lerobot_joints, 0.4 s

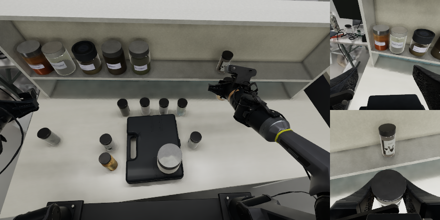R joints 7 82 -47 -73 18 86, 405 -289 217, 83 -14 -54, -19 -98 -4, 41. L joints 15 52 -40 -4 17 4, 298 375 309, 88 22 -41, 25 -97 1, 96. Camera 14 -21 694, 51 -5 -86, -5 -100 3
{"right_j1.pos": 6.7, "right_j2.pos": 82.1, "right_j3.pos": -47.3, "right_j4.pos": -72.6, "right_j5.pos": 17.6, "right_j6.pos": 85.8, "right_grip.pos": 42, "left_j1.pos": 15.4, "left_j2.pos": 52.1, "left_j3.pos": -40.2, "left_j4.pos": -3.5, "left_j5.pos": 17.4, "left_j6.pos": 4.0, "left_grip.pos": 97}

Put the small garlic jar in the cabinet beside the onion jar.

{"right_j1.pos": 20.8, "right_j2.pos": 95.5, "right_j3.pos": -64.6, "right_j4.pos": -72.9, "right_j5.pos": 44.2, "right_j6.pos": 97.5, "right_grip.pos": 0, "left_j1.pos": 15.4, "left_j2.pos": 52.1, "left_j3.pos": -40.2, "left_j4.pos": -3.5, "left_j5.pos": 17.4, "left_j6.pos": 4.0, "left_grip.pos": 97}
